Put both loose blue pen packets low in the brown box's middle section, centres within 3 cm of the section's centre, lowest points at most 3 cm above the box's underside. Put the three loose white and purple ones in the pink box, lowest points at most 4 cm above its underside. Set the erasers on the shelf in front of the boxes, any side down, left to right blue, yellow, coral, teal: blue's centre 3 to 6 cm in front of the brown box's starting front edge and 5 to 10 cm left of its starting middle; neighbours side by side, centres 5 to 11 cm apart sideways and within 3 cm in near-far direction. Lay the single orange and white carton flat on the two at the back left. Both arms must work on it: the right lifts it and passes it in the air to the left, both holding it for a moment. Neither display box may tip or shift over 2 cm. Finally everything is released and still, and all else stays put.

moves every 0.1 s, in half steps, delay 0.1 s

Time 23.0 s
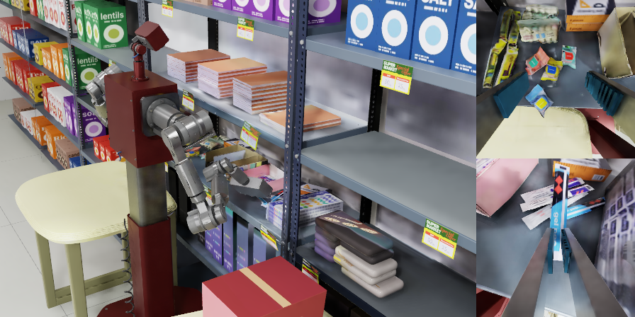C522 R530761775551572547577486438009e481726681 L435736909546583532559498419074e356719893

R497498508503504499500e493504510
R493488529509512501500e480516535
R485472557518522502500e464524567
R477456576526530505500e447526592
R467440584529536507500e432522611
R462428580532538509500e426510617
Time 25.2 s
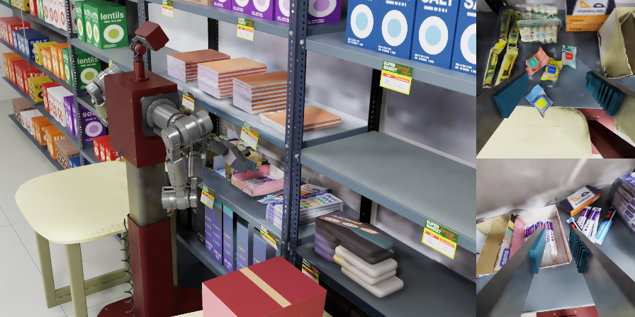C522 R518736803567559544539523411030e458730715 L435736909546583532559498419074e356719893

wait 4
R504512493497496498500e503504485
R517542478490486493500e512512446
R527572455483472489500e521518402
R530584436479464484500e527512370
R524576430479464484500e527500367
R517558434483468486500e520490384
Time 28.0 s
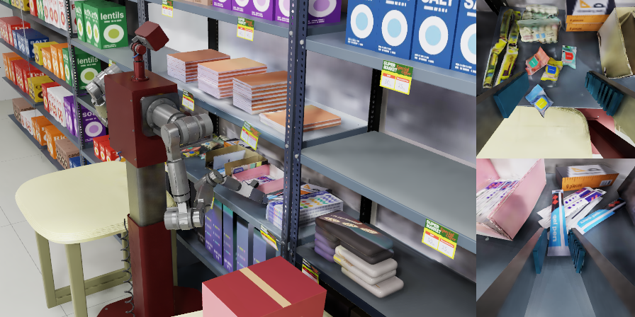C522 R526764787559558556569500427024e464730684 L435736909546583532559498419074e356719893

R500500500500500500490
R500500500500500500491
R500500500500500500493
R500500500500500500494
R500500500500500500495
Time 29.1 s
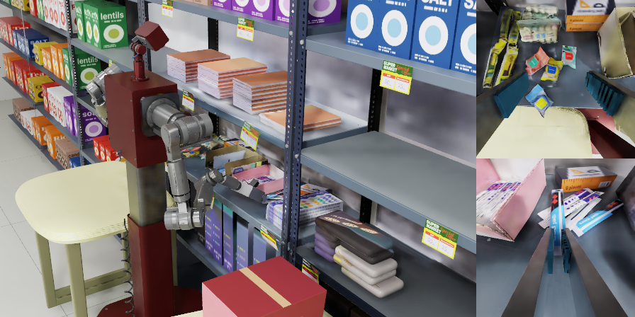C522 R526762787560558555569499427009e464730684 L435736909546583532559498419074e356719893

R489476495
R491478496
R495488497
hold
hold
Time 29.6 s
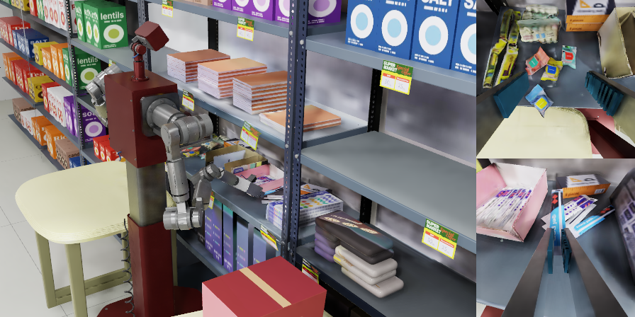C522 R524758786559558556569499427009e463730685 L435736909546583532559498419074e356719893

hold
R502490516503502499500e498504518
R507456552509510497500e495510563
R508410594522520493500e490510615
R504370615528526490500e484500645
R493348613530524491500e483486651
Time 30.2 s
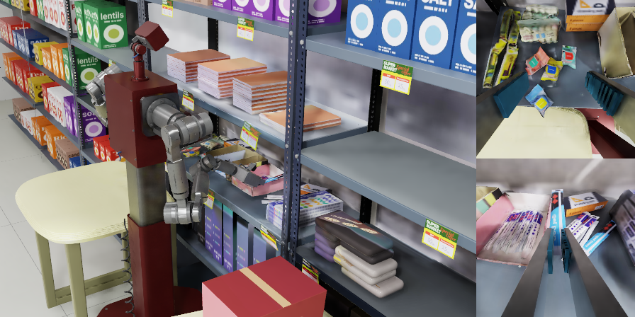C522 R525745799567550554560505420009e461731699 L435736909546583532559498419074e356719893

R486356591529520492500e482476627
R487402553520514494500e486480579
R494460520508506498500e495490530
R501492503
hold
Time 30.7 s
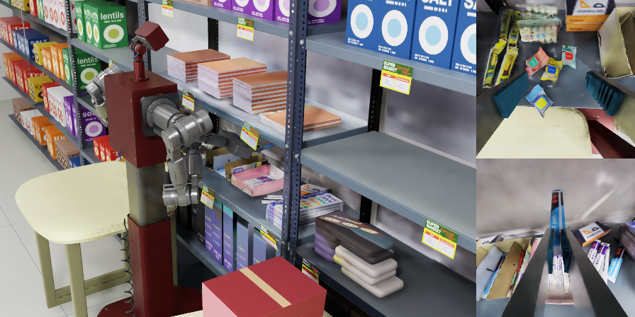C522 R523720815576538553550517415009e458728723 L435736909546583532559498419074e356719893

hold
hold
R493502510500498500500e503500499
R477506535503492502500e506498506
R456512564508486505500e511496512
R433520588512482508500e517492518
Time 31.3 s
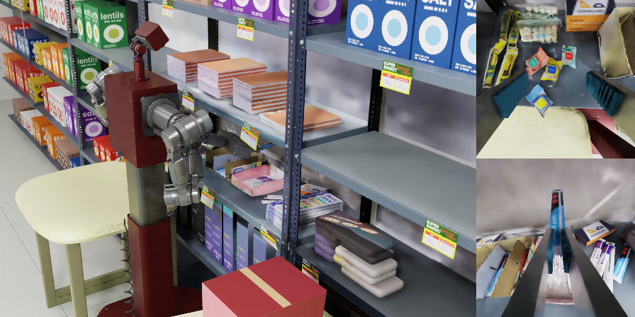C522 R518722822573538557554520418009e460727724 L435736909546583532559498419074e356719893

R416530603512478510500e521490526
R406540608511476512500e524486530
R403554601509476515500e526484534
R408566590505480518500e525480535
R418576575502484518500e524478537
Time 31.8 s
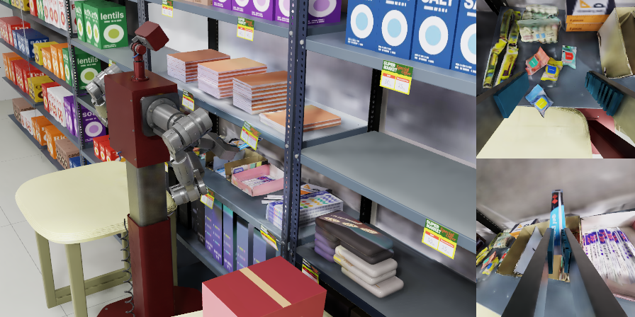C522 R494736848554540574565536433009e466723732 L435736909546583532559498419074e356719893

R435580560502488518500e523478534
R457580544499492516500e523478531
R478572531498498513500e517480528
R492564523500502512500e514480526
R502550516499502509500e513484520
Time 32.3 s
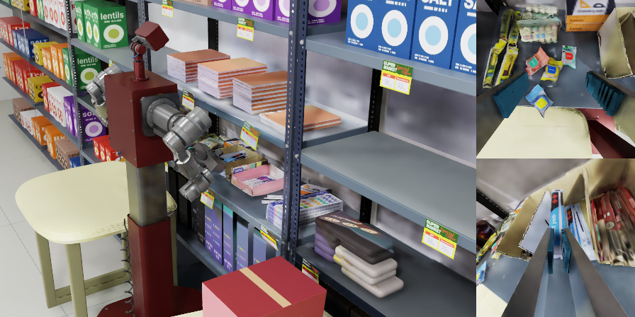C522 R484755859544547577562545436009e470719739 L435736909546583532559498419074e356719893

R509534508498502506500e510488514
R507518504e507494507
R502506501e503498502
hold
hold
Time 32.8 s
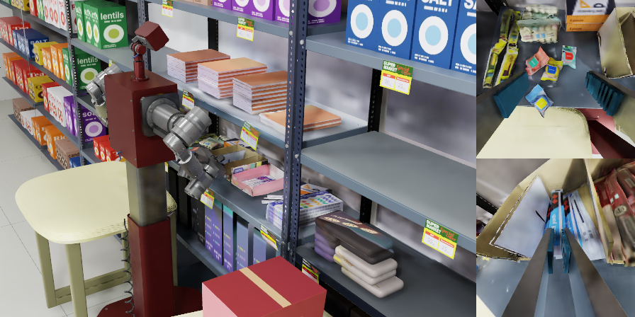C522 R485761861543549576560547435009e472716742 L435736909546583532559498419074e356719893

hold
hold
R500500500502500501516
R500500500502500501516
R500500500500500500506
hold
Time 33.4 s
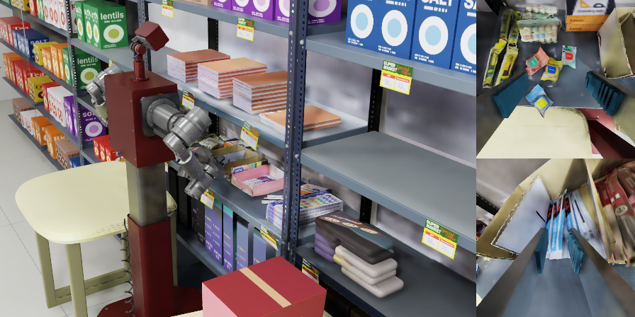C522 R485761861543549576559548435024e472716742 L435736909546583532559498419074e356719893

hold
hold
R497490498
R492480495
R488476492
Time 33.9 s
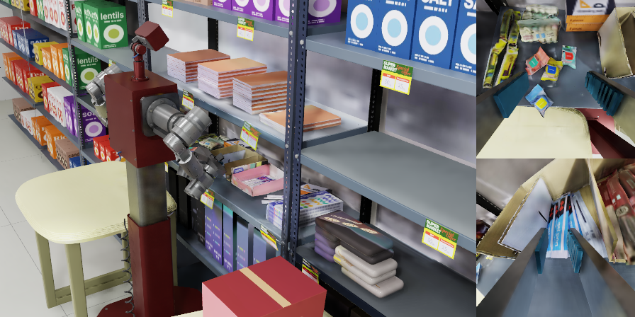C522 R484759861543549576560548436024e473716742 L435736909546583532559498419074e356719893

R488476492
R490478493e516492505
R495488497e517492506
hold
hold
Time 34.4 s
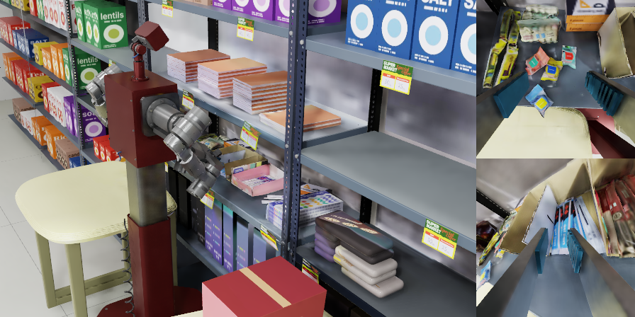C522 R481754859542549576560548436024e475716742 L435736909546583532559498419074e356719893

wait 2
R501474503503496495500e506502494
R506412509511484483500e522508481
R517360506520480473500e531510470
R523380498518488476500e525508476
R514448497507496490500e511504490
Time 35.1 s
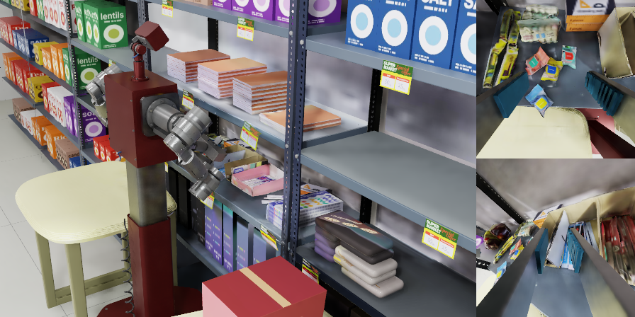C522 R483735860540536584572544447024e479717739 L435736909546583532559498419074e356719893

R506492499
hold
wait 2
R517498496500504500500e500500500
R561498487497516498500e499500502
R618500469491532499500e499498504
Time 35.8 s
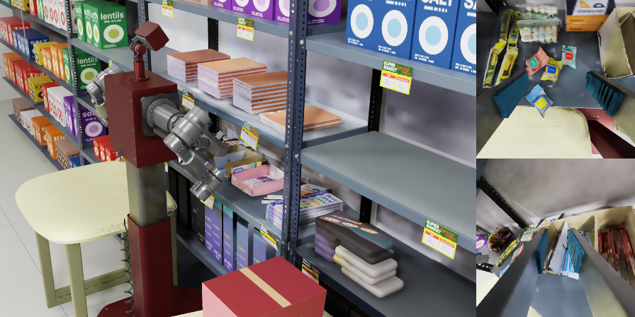C522 R490731859545534583571542444024e480717738 L435736909546583532559498419074e356719893

R660506444486544500500e501496506
R680518414478552505500e501496506
R680538385472556510500e500496507
R659558362467556517500e500496507
R625574348463552524500e497496508
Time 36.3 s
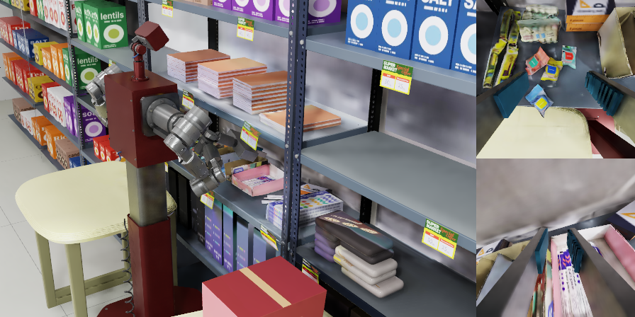C522 R532737837572550549539530413024e480717738 L435736909546583532559498419074e356719893

R583584347461546530500e497498508
R546584356465538532500e497498508
R519572379470528531500e497500505
R501556410478520526500e497498505
R495534449487512516500e498498503
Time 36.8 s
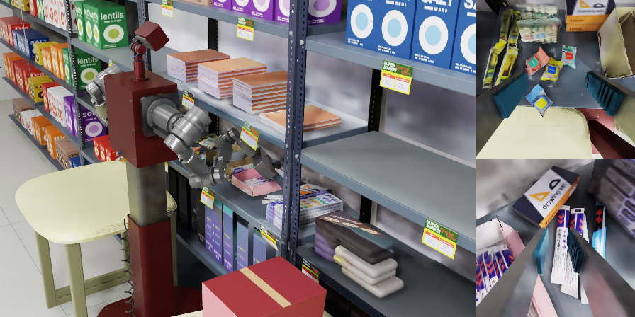C522 R548758798563578501498502400024e480716740 L435736909546583532559498419074e356719893

R496512483496504507500e499500502
hold
hold
hold
hold
R503506499500500500540
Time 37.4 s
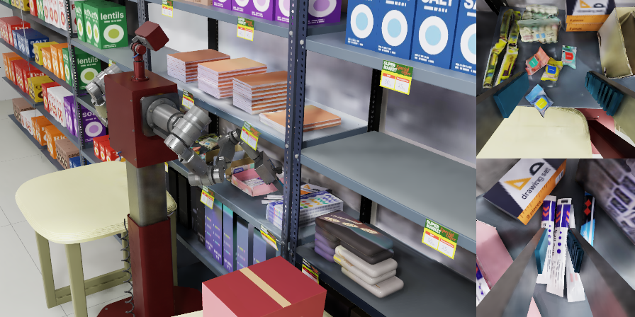C522 R548760796561579498497500400024e480716740 L435736909546583532559498419074e356719893

R503512499500500500540
R503514499500500500519
R504512501e525496490
R504510501e534494489
R507508497
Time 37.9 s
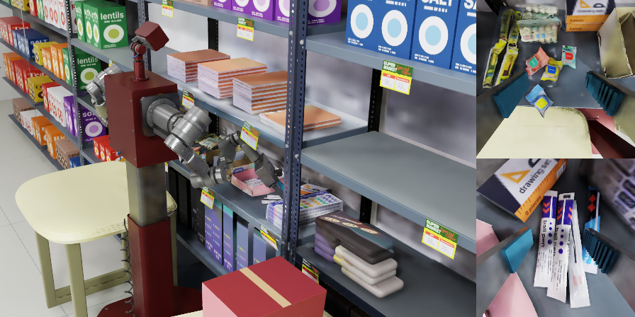C522 R548763797560580498497500400066e482716739 L435736909546583532559498419074e356719893

R504508498
R503508499500502500500
R502508501e521494497
R502508501e526492493
R507508497
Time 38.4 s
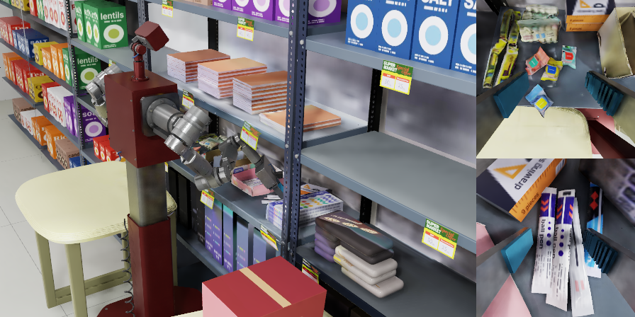C522 R549765796560580498496500400066e485715738 L435736909546583532559498419074e356719893

R506506499
R503506499
R503508499
R503508499e519492496
R502508501e522490495
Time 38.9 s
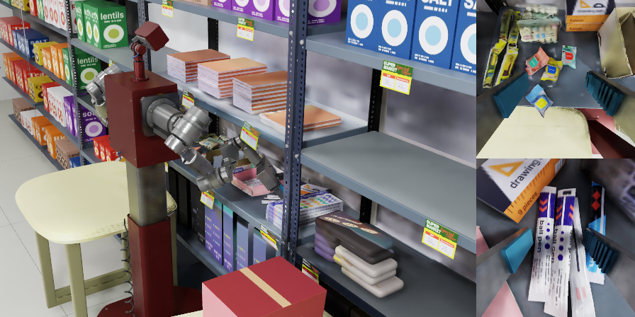C522 R550767796560580498496500400066e487715737 L435736909546583532559498419074e356719893

R504504501
hold
hold
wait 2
R500500500500502500495
R500500500500502500495
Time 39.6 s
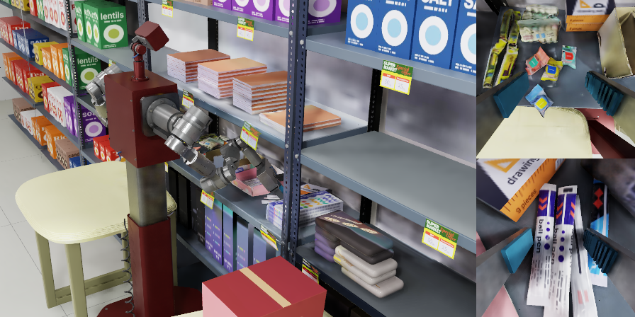C522 R550768796560580497496500400065e490714736 L435736909546583532559498419074e356719893

R501500498500500500490
R500500500500500500490
R500500500500500500490
R500500500500500500490
R500500500500502500490
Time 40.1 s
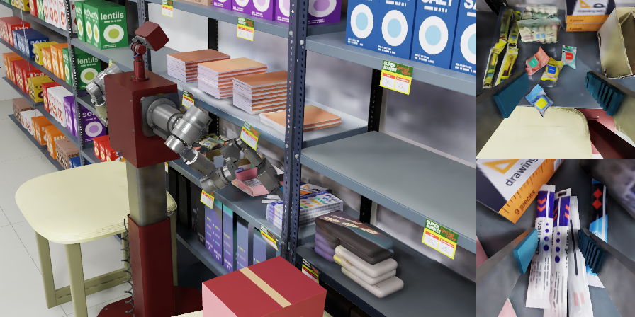C522 R550768796560580497495500400049e490714737 L435736909546583532559498419074e356719893

R500500500500500500490
R500500500500500500490
R500500500500500500490
R500500500500500500490
R500500500500500500490
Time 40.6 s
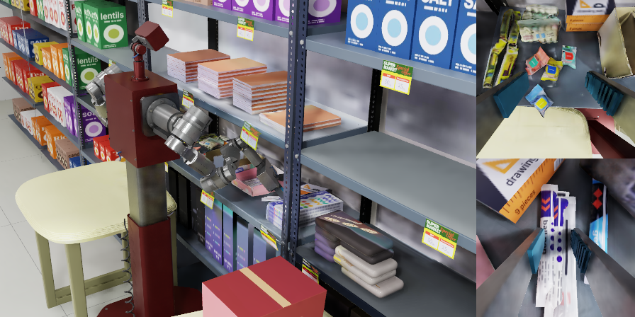C522 R550768796560580497495500400030e490714737 L435736909546583532559498419074e356719893

R500500500500500500490
R500500500500500500490
R500500500500500500490
R500500500500500500495
R500500500500500500495
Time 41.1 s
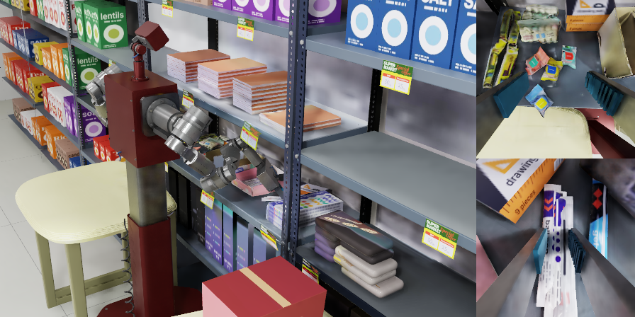C522 R550768796560580497495500400027e490714737 L435736909546583532559498419074e356719893

R500488500500500500495
R500476500500500500505
R500476500
R495478492499498497500
R492480487499496494500e517504478
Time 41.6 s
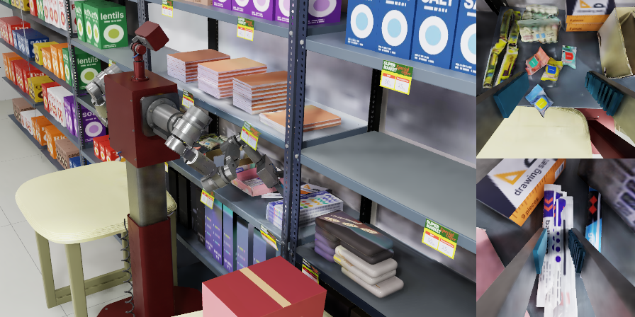C522 R550763796561579498496500400027e490714737 L435736909546583532559498419074e356719893

R491480485499496494500e519504474
R491480485499496494500
R490482486502496494500
R490480486502494494500
R491480485499496494500
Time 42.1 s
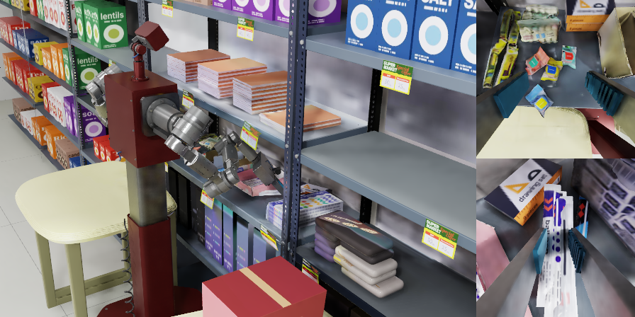C522 R547757793565576501500501400027e493716731 L435736909546583532559498419074e356719893

R491480485499496494500
R490478486499494494500e512502482
R491480485499496494500e514500483
R497490491
hold
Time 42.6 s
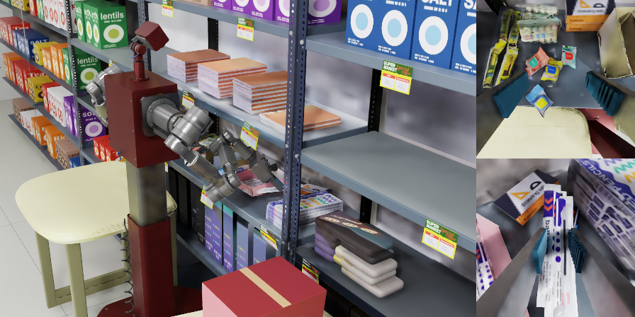C522 R545753790568573503504500400027e494717727 L435736909546583532559498419074e356719893

hold
hold
R493478529504490493500e495502504
R474428588515470477500e481504514
R452388624523456465500e470506521
R451402597519464472500e475504517
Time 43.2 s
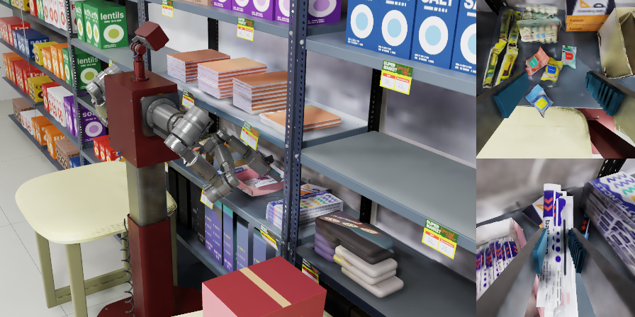C522 R540739804576561522523507403027e492717729 L435736909546583532559498419074e356719893

R475456541508486488500e489500510
R496492507
hold
hold
hold
